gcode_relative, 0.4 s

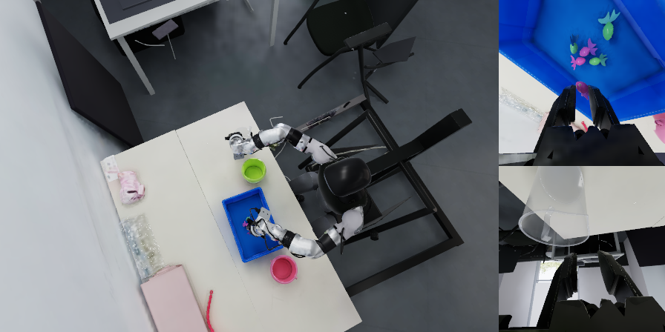R 282 -420 151, -10 -66 -75, 99 -14 -1, 34. L 362 13 110, 25 -16 -95, -61 74 -29, 18. Camera 412 123 1427, -11 -28 -95, -94 35 0

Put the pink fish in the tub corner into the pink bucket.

T1 G91 G1 X0.2 Y15.1 Z-1.6 A2.3 B0.1 C-1.8 S33.7
T2 G91 G1 X-4.8 Y12.0 Z2.7 A0.5 B1.3 C0.5 S11.0
